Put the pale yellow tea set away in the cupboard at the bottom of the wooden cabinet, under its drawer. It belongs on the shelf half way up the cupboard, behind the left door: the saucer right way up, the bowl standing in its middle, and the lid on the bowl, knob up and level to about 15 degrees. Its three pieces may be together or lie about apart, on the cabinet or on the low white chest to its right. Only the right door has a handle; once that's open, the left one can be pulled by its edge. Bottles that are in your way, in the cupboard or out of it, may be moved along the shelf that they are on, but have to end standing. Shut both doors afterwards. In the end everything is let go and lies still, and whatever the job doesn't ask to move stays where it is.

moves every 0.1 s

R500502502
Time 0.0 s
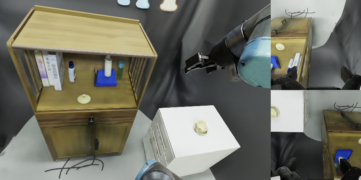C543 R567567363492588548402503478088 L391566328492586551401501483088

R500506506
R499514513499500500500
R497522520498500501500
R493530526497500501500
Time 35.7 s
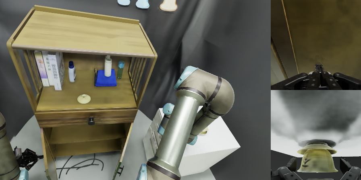C543 R654698397589545502498501600088 L407755347569559542553499415000

R513507500
R512506501
R511506501
R511505501
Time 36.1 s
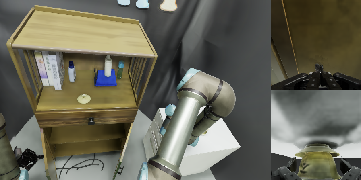C543 R659700397589545502498501600088 L407755347569559542553499415000

R510505500
R507503500
R504502500
hold
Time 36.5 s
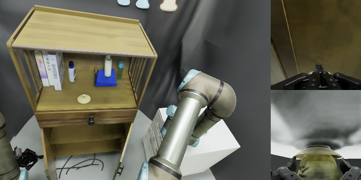C543 R661701397589545502498501600088 L407755347569559542553499415000

R501500500500500501460
R500500500501500501460
R500500499500500500460
R500499500500500500460
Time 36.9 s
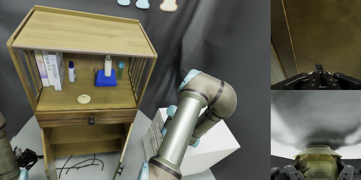C543 R661701397589545502498500600073 L407755347569559542553499415000

R500500500500500500460
R499500501500500500460
hold
hold
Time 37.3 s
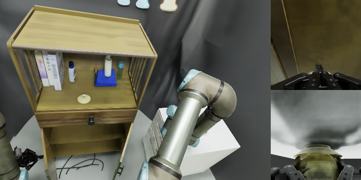C543 R661701397589545502498500600073 L407755347569559542553499415000

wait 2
R500493500
R500485500
R500478500
R500478500
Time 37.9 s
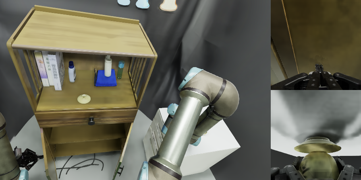C543 R661696397589545502498501600073 L407755347569559542553499415000

R500486500
R500493500
hold
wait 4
R496501487
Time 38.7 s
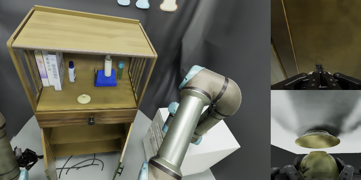C543 R661693397589545502498500600073 L407755347569559542553499415000

R487501458
R479499433
R481496437
R490497467
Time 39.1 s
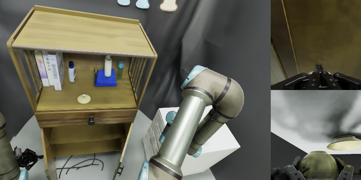C543 R654693377589545502498501600073 L407755347569559542553499415000

R498499491
hold
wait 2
R497508494
R491523481
